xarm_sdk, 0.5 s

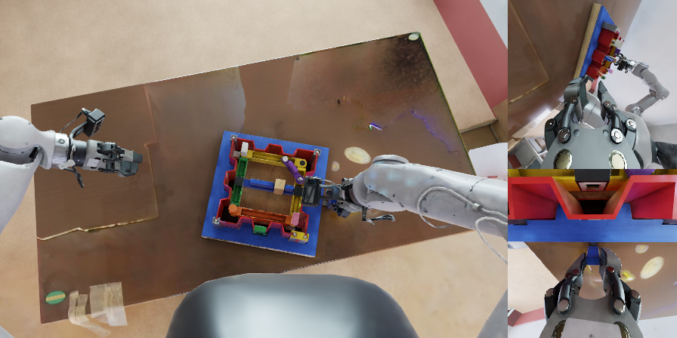R 390 -184 47, 3 26 -96, 99 -13 0, 24. L 444 303 171, 7 -83 -56, 29 -52 81, 15. Camera 190 16 1005, 28 1 -96, 4 -100 0
right.set_servo_cartesian([390.5, -183.6, 47.3, -179.8, -15.3, 82.3])
right.set_gripper_position(167)
left.set_servo_cartesian([443.6, 303.3, 170.9, 124.6, 11.7, 13.0])
left.set_gripper_position(109)

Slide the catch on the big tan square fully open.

right.set_servo_cartesian([389.6, -186.9, 47.3, -179.8, -14.9, 82.1])
right.set_gripper_position(0)
left.set_gripper_position(110)
